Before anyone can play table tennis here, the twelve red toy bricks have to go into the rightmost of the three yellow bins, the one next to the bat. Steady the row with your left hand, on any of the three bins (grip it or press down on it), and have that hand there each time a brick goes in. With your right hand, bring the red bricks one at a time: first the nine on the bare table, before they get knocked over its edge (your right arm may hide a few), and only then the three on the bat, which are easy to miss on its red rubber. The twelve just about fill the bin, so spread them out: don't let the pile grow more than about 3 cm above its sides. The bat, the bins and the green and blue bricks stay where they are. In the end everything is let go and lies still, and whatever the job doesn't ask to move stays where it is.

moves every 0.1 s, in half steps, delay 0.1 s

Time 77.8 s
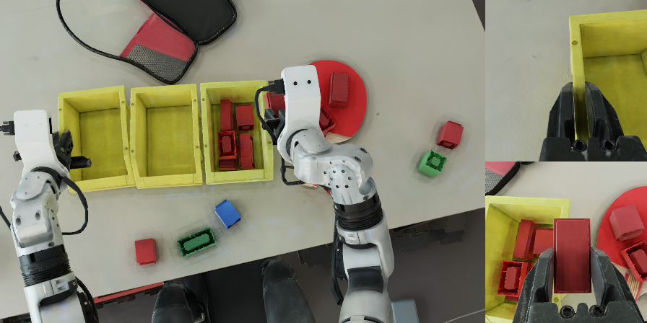C575 R512680323476568569597515518031e544663260 L421693315492559580599499511011e440663237

R442490516489508501490
R455500513492508500490
R460504512496506499490
R460502512498504501490
R466498512
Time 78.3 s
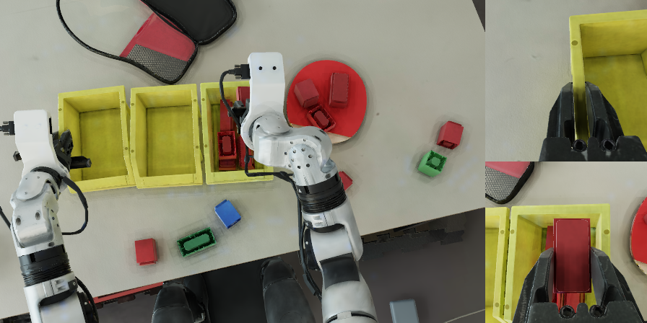C575 R502682326480574564598518510031e533659265 L421693315492559580599499511011e440663237

R468494510500500502490
R471490509
R471490509502500500490
R473490508
R471488507502500500490
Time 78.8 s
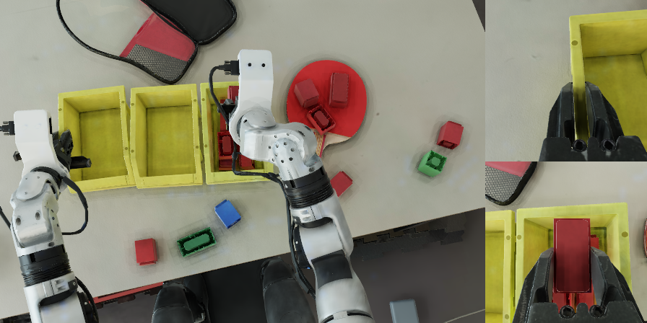C575 R498684327481576562598519507031e529657265 L421693315492559580599499511011e440663237

R475486508
R480484507
R486482507506498501490
R484480504506496501490
R484478504506496501490
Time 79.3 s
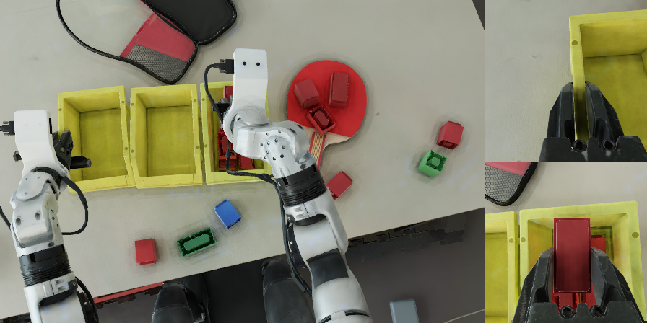C575 R496685328481577561598520505031e528656266 L421693315492559580599499511011e440663237

R484480504506496500490
R489484503504496499490
R493490502
R498494501
hold
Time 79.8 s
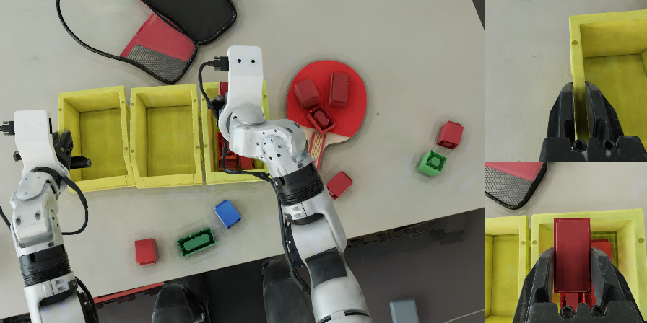C575 R494683328480575563598520507031e527655266 L421693315492559580599499511011e440663237

hold
R498520500501502504490
R494536499499502510490
R492544498501502513490
R494526499500502508490
R496524499
